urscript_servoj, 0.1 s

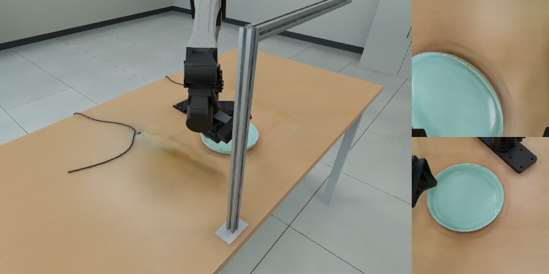R joints -3 107 76 -75 -16 -49, 4 -241 69, 29 25 -92, -66 -64 -39, 34. Camera 11 -913 542, -2 80 -59, 100 3 0
servoj([-0.0479, 1.8664, 1.3215, -1.3122, -0.2832, -0.8532])
rq_move(137)

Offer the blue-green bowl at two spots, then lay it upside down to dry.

servoj([-0.0852, 1.9009, 1.3070, -1.2918, -0.2503, -0.8950])
